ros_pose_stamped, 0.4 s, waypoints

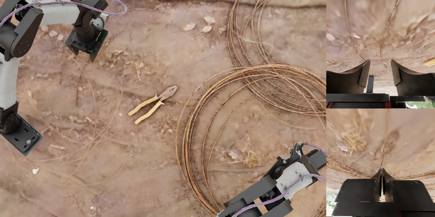R 384 -407 238, -2 17 -98, -5 -98 -17, 1. L 337 325 266, 0 0 -100, 27 -96 0, 60. Camera 68 -258 1570, 22 19 -96, 65 -76 0
right_pose: {position: {x: 0.3840, y: -0.4074, z: 0.2376}, orientation: {x: -0.996, y: 0.026, z: 0.011, w: 0.087}}
right_gripper: {position: 0.0009}
left_pose: {position: {x: 0.3370, y: 0.3253, z: 0.2658}, orientation: {x: 0.991, y: 0.135, z: 0.000, w: 0.000}}
left_gripper: {position: 0.0599}

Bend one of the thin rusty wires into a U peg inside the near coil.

right_pose: {position: {x: 0.3883, y: -0.4127, z: 0.2206}, orientation: {x: -0.996, y: 0.024, z: 0.011, w: 0.082}}
right_gripper: {position: 0.0000}
left_pose: {position: {x: 0.3342, y: 0.3255, z: 0.2658}, orientation: {x: 0.990, y: 0.138, z: -0.002, w: 0.001}}
left_gripper: {position: 0.0605}
